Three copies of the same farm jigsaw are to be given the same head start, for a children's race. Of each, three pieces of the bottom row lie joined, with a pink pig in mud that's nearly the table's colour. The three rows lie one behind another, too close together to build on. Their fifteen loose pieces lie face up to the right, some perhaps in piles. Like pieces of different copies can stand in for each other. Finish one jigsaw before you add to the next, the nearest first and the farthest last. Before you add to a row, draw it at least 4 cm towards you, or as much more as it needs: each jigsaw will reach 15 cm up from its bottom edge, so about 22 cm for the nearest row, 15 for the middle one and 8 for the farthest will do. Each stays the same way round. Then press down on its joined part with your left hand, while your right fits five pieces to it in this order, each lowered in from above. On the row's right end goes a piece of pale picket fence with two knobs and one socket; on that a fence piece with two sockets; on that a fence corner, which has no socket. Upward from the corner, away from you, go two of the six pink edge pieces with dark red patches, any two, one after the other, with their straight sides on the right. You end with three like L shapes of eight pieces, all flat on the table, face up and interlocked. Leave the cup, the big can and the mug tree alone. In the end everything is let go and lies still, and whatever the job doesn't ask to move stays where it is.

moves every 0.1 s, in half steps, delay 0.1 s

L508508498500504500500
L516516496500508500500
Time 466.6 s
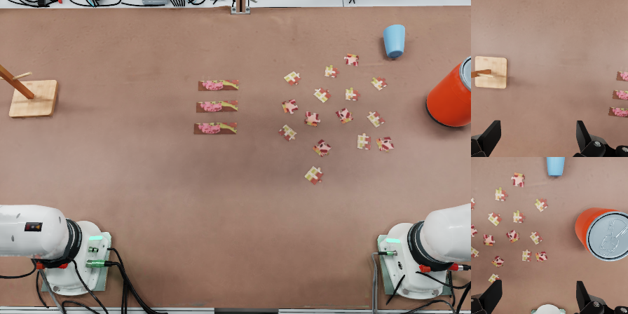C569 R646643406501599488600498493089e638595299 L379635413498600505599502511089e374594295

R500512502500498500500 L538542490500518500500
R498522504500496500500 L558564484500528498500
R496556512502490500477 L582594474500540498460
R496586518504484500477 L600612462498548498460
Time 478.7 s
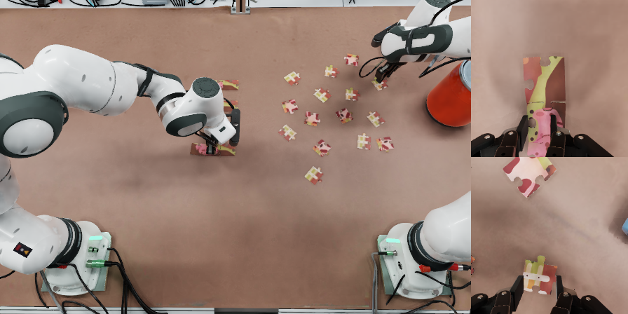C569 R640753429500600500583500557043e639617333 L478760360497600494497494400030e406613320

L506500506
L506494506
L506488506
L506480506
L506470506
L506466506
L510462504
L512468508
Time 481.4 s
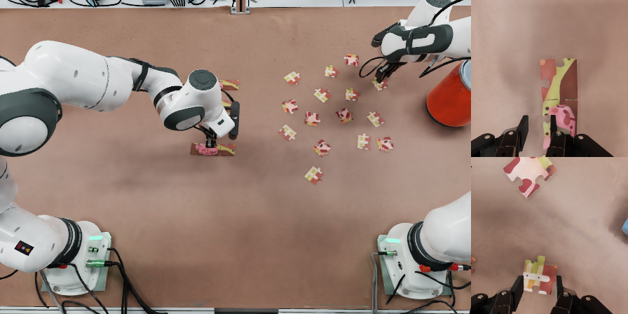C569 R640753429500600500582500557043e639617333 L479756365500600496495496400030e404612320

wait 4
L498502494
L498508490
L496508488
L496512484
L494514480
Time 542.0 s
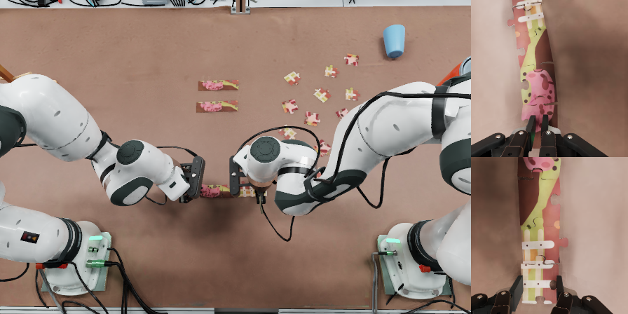C569 R519759321500600500497500600044e598608305 L469759320537593497487502401012e395604314

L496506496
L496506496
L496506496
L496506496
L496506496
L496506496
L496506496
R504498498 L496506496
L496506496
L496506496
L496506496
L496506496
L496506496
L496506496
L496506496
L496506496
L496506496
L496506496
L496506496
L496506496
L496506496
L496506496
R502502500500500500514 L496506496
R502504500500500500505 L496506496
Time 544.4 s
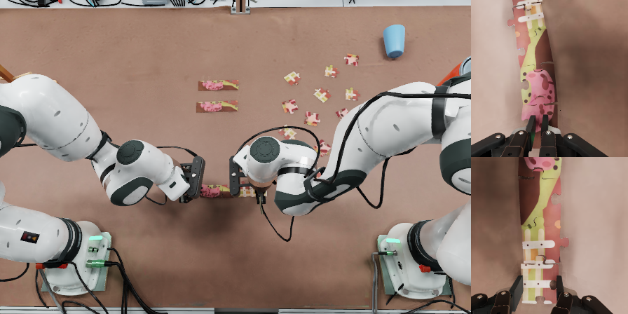C569 R519759321500600500497500600044e598608305 L469759320537593497487502401012e395604314

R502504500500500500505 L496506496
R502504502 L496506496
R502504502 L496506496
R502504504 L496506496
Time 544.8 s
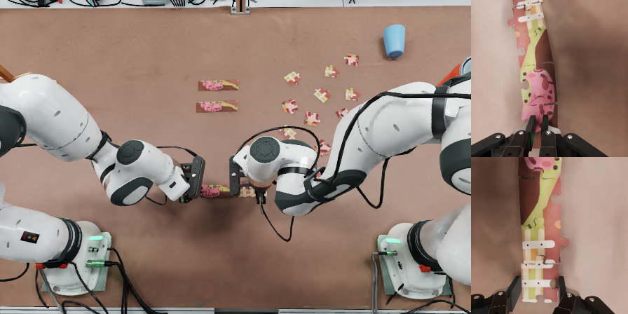C569 R519759321500600500497500600049e598608305 L469759320537593497487502401012e395604314

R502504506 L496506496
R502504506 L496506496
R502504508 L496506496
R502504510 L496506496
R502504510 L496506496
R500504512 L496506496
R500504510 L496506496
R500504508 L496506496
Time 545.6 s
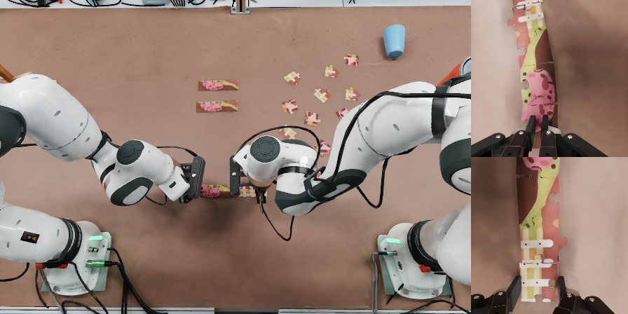C569 R519759321500600500497500600049e598608305 L469759320537593497487502401012e395604314

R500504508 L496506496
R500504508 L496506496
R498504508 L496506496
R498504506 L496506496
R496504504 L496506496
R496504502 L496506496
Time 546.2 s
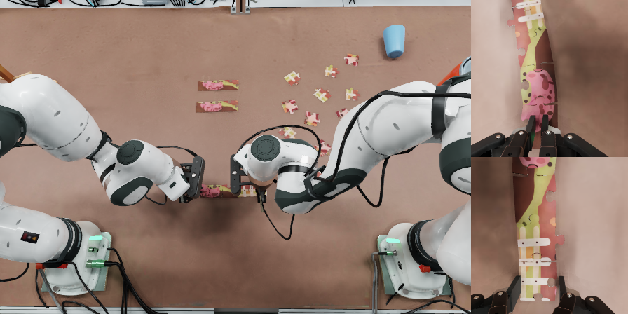C569 R520759322501600500497500600049e598608305 L469759320537593497487502401012e395604314

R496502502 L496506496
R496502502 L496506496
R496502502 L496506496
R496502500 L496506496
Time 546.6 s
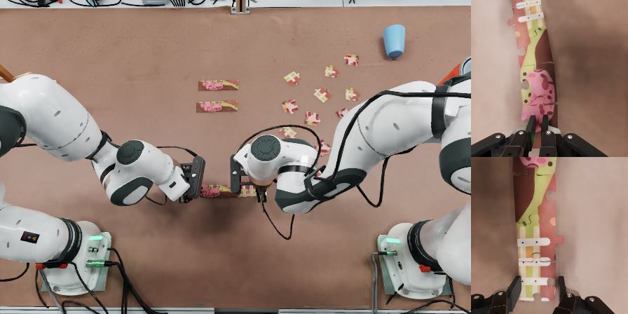C569 R520759322501600500497500600049e598608305 L469759320537593497487502401012e395604314

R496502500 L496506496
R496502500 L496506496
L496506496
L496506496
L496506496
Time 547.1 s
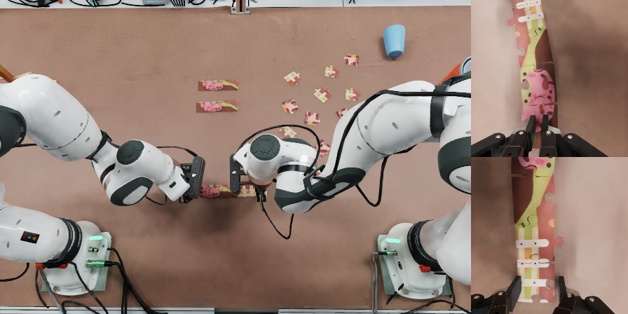C569 R519759323500600500497500600049e597609305 L469759320537593497487502401012e395604314

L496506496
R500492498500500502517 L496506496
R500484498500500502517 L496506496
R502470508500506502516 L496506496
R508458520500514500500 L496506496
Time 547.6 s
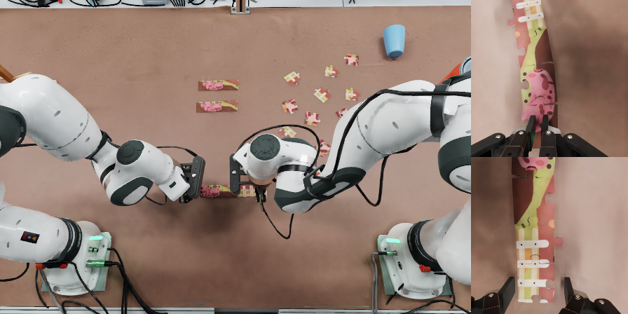C569 R519759323500600500497500600064e598609306 L469759320537593497487502401012e395604314

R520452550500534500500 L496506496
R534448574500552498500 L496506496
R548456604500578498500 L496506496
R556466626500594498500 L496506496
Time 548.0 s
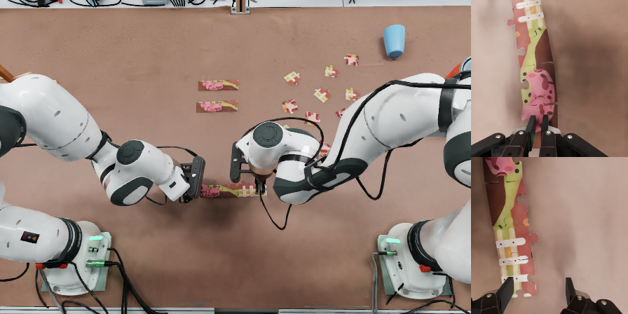C569 R520756331499600500511500599066e600608307 L469759320537593497487502401012e395604314

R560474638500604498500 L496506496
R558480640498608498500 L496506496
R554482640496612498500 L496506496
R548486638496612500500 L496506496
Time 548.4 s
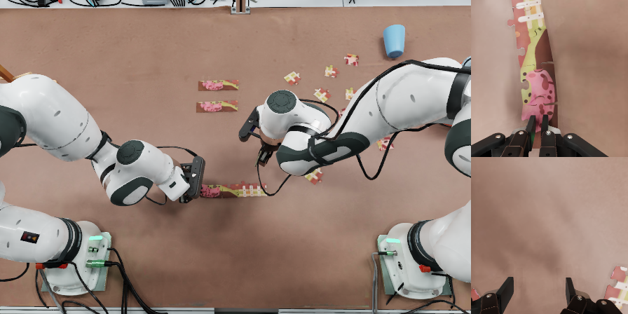C569 R530753354500600502557499582066e604608310 L469759320537593497487502401012e395604314

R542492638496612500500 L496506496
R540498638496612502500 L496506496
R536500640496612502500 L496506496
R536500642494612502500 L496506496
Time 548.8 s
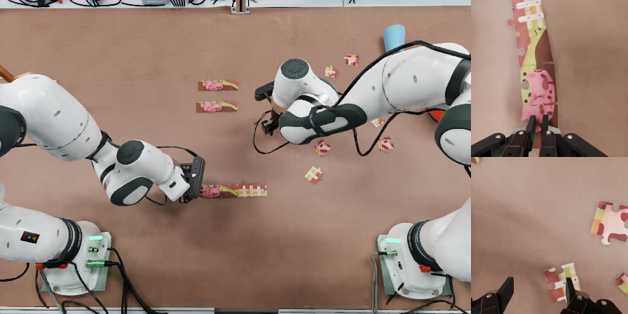C569 R539752377501600502591499541066e605610315 L469759320537593497487502401012e395604314

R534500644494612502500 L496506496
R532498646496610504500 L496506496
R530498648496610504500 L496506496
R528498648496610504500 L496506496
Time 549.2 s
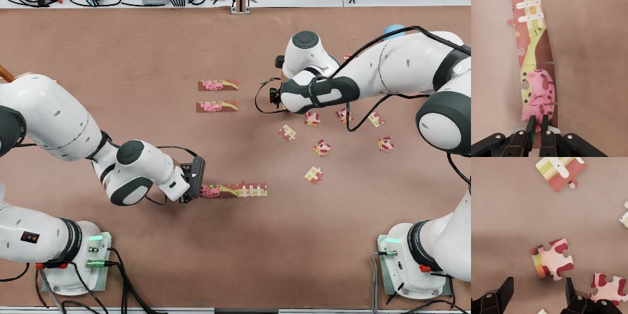C569 R548753401501600502599499487066e604616322 L469759320537593497487502401012e395604314

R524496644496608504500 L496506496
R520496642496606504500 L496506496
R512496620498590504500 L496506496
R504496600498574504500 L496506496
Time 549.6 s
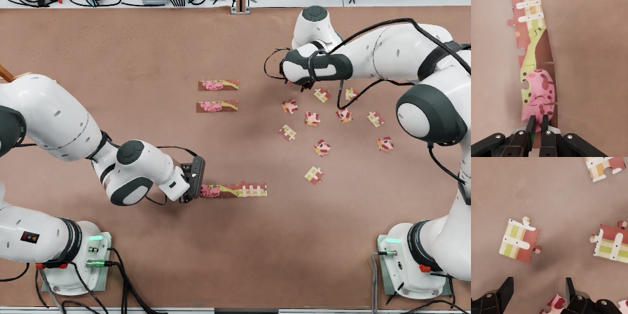C569 R556753423502600501579499439066e602625330 L469759320537593497487502401012e395604314

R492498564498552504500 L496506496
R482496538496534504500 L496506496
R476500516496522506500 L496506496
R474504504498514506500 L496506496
